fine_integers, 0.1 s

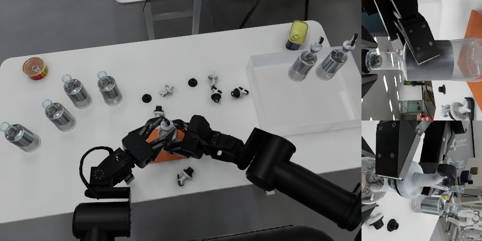R 435 39 85, 47 78 -42, 86 -52 0, 58. L 429 39 165, 59 -79 -16, 81 59 1, 37. Camera 161 39 879, 37 -6 -93, -15 -99 0
43457,3923,8485,-19812,-11186,-12655,5816,42942,3879,16536,8121,15814,-6745,3737

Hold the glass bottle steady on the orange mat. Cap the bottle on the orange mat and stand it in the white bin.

43473,3945,8498,-19807,-11178,-12675,1758,42948,3875,16383,8111,15801,-6758,7565
